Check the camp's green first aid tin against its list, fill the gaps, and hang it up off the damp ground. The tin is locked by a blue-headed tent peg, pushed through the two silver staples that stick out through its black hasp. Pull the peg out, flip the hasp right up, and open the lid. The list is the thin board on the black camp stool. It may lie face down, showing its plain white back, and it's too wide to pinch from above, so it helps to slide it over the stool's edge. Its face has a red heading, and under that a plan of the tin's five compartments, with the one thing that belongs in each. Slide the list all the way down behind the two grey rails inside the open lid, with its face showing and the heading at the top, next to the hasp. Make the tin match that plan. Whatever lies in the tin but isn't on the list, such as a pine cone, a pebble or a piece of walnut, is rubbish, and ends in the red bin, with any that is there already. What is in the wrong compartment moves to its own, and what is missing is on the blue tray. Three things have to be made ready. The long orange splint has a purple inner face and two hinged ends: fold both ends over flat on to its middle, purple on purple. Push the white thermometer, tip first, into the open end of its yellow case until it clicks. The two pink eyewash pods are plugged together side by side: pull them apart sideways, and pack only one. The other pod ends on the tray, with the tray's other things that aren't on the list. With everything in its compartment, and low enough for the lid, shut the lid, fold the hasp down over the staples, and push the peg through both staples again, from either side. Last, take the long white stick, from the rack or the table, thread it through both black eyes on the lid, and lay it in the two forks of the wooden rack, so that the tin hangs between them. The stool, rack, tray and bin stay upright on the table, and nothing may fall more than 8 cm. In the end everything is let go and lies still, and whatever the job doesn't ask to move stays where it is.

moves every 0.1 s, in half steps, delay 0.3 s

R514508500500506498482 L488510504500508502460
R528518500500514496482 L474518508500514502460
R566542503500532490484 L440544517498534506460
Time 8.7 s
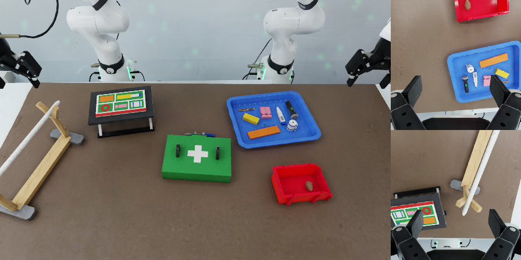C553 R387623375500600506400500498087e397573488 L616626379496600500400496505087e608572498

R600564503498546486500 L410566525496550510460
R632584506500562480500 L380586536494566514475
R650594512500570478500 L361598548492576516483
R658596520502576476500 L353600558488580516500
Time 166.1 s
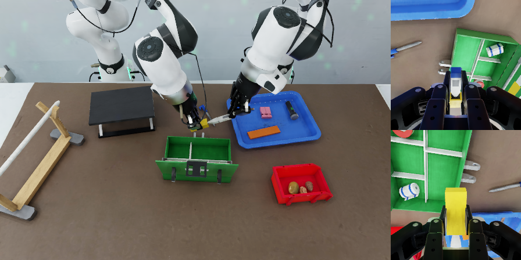C553 R505677387534594506489498599026e417579477 L531667389473596496511499401016e599573496

L454512487504500506490
L454512487504500506490
L454512485504500506490
L452512485504498506490
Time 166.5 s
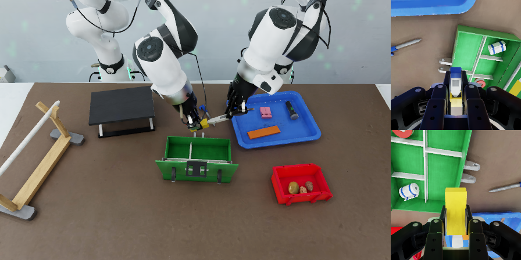C553 R505678387534594506489498599026e417579477 L528668389473596495511499401016e598573496

L454512485504498506490
L454512485504498504490
L454514487504500504490
L454512487504500504490
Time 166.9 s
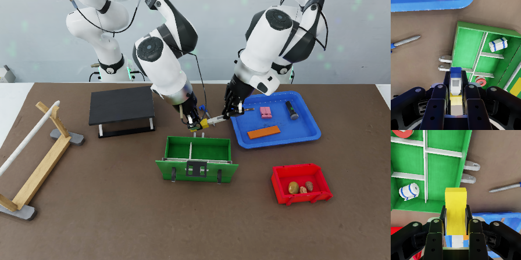C553 R505678387534594506489498599026e417579477 L526668389473596495511498401016e597573495

L454514487
L452514489
L454514489
L454514489
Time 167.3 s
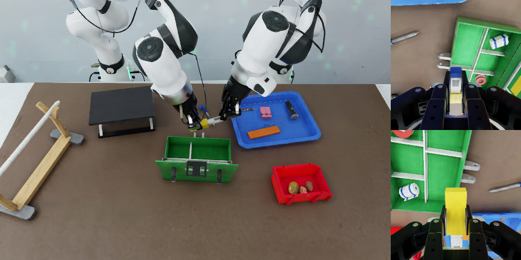C553 R505678387534594506489498599026e417579477 L524669389472596495512498401016e597574493

L452514489
L454514489
L454514489
L454514489
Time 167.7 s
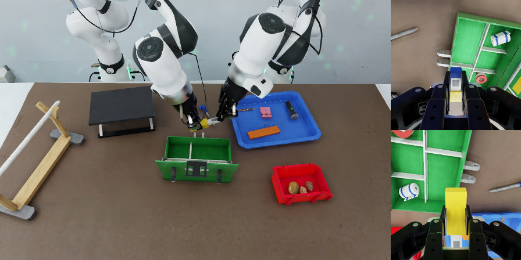C553 R505678387534594506489498599026e417579477 L521670388472596495512499401016e596574492

L454514491
L452514491
R504498502 L450516491
R506498502 L452514491
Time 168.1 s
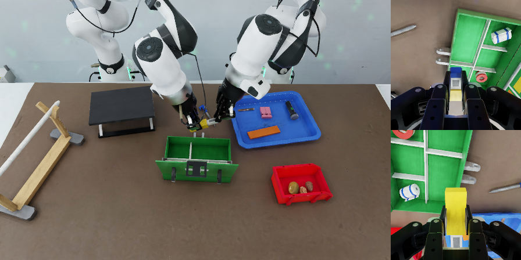C553 R504678387534594506489498599026e417579477 L519671388472596495512498401016e595574491

R506498502 L452514493
R508496502 L454514493
R508496504 L454514493
R508496504 L454514493
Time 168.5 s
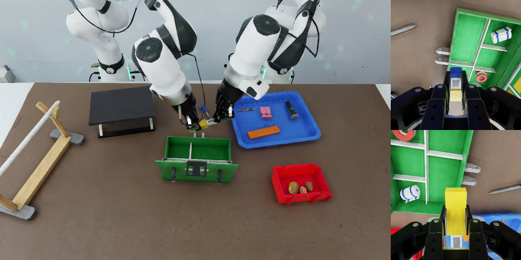C553 R504678386534594505489498599026e417579477 L519671388472596495512498401016e595575490

R508496504 L454514493
R508496504 L454514493
R508496504 L454514493
R508496504 L458512493
R508496504 L460512495
R508496504 L470508496
R508496504 L478506498502500502490
R508496504 L486504500
R508496504 L496502502500500500490
R508496504 L498500502
R506496504 L500500504
R504498504 L498500504500500500520
L496502502500500500520
L492504502502502502520
R494502500 L492504500502502502510
R486506496 L492504500
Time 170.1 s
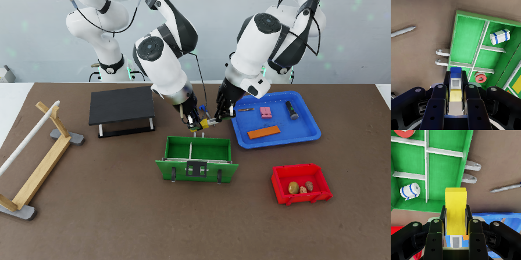C553 R505677387534594505489499599026e417579477 L520670388473596494512498401021e596574491

R484506494 L492504500
R486506494 L492504500
R488506496 L492504500
R492506500 L492504500
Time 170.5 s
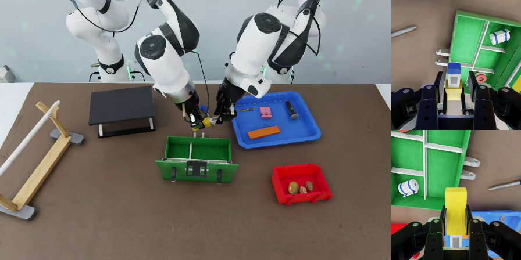C553 R506677387535594505488499599026e417579477 L520670388473596494512498401036e596574491

R496506504 L492504500
R500504504 L492504500
R500502504 L500494500
L510482500
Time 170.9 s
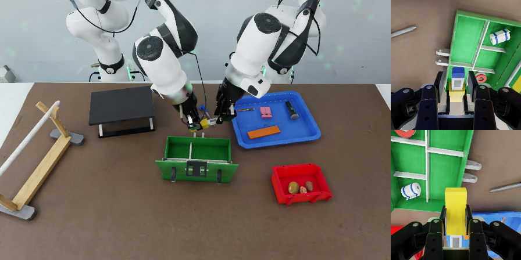C553 R505677386535594505489498599026e417579477 L520670388473596494512498401036e596574491

L532462504
L554444509
R506516492500504510490 L584448529
R510534486500508520490 L605458547
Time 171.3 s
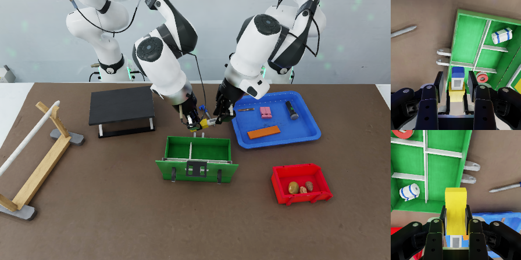C553 R504678387534594506489498599026e417579477 L520671388472596495511498401036e596574491

R518570468497516540490 L625500576500502500500
R529600448497522556490 L639538598500504500500
R535602440495522556490 L645566614500504500500
R539594434495520548490 L647578616498504502500
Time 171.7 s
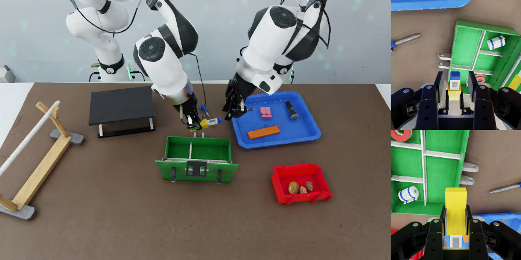C553 R504679387531595506492497600026e418580476 L529666389471596496510499401036e599573496

R527566440496514532490 L645582614496504502540
R515536450494508520490 L645582614494504502540
R503510460494504512490 L643580612494502502538
R496496470492502508490 L641578612494502502525
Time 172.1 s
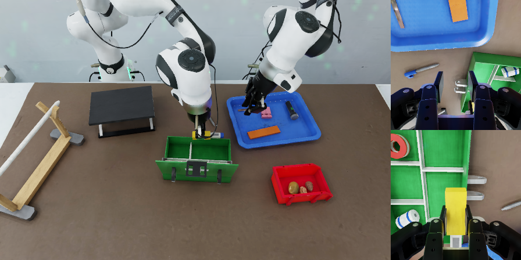C553 R507692385507600504503495600026e427587468 L548675402471596500507502400037e604571509

R496494476492500508490 L629570604492502502511
R498496480494500508490 L619564598492502502500
R500500486496500506490 L591546575492502502500
R502504490 L567532557492500502500
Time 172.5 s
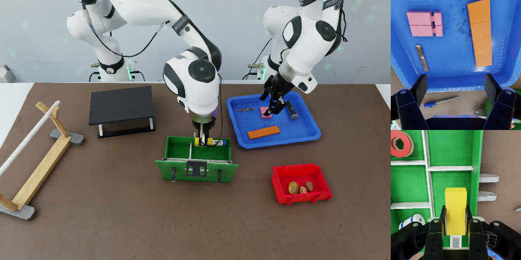C553 R509695381504600504505496600026e431591464 L568689417470595502504503400076e609572520

R502508492 L540512535492500500500
R502510494 L522500518494500500500
R502506496 L512494508494500498500
L510492504494498498500
